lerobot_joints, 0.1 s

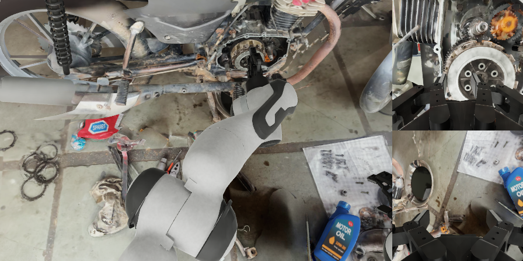R joints -7 -61 -47 -161 -17 133 -12, 291 -460 437, 55 10 -83, -75 -38 -55, 85. L joints -38 36 6 -88 126 134 -96, 769 -173 444, 100 4 0, 0 0 -100, 36. Camera 79 53 1233, 46 -3 -89, -3 -100 2
{"right_j1.pos": -7.3, "right_j2.pos": -60.9, "right_j3.pos": -46.5, "right_j4.pos": -160.9, "right_j5.pos": -17.4, "right_j6.pos": 132.8, "right_j7.pos": -12.2, "right_grip.pos": 100, "left_j1.pos": -38.3, "left_j2.pos": 35.9, "left_j3.pos": 6.0, "left_j4.pos": -88.2, "left_j5.pos": 126.1, "left_j6.pos": 134.0, "left_j7.pos": -95.5, "left_grip.pos": 43}

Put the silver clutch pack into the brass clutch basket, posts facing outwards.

{"right_j1.pos": -7.3, "right_j2.pos": -60.9, "right_j3.pos": -46.5, "right_j4.pos": -160.9, "right_j5.pos": -17.4, "right_j6.pos": 132.8, "right_j7.pos": -12.2, "right_grip.pos": 100, "left_j1.pos": -38.4, "left_j2.pos": 35.8, "left_j3.pos": 5.9, "left_j4.pos": -88.5, "left_j5.pos": 125.8, "left_j6.pos": 133.9, "left_j7.pos": -95.6, "left_grip.pos": 9}
